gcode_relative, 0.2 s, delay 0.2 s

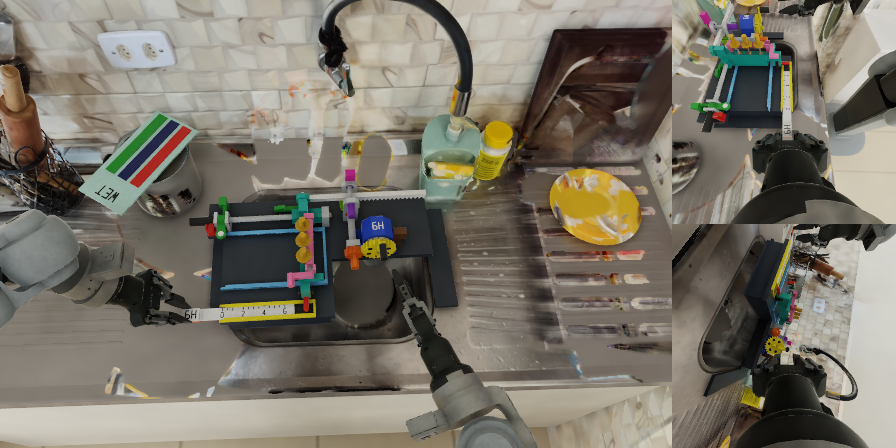R 458 -176 150, 93 34 -10, 0 27 96, 28. L 435 185 78, 1 -45 -89, -100 -3 0, 22. Camera 126 -62 952, 48 -2 -88, -4 -100 0

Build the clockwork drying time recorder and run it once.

T1 G91 G1 X0.0 Y0.0 Z0.0 A0.0 B0.0 C0.0 S27.3
T2 G91 G1 X0.6 Y-3.7 Z0.0 A0.0 B0.0 C0.0 S0.0
